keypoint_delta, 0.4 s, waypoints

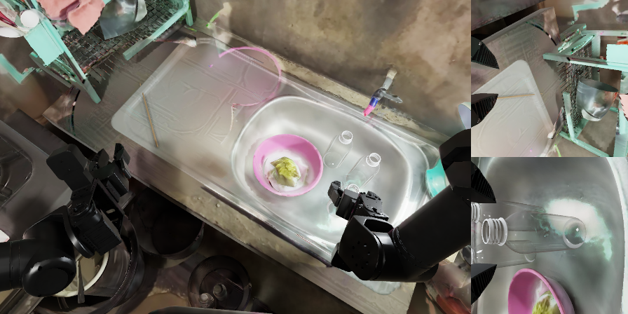R 297 815 297, 23 75 62, -94 0 35, 70. L -285 692 344, -17 50 85, 93 -21 31, 30. Camera 986, 0 90 43, 100 0 0

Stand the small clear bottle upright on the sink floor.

R485441461505501499497501502
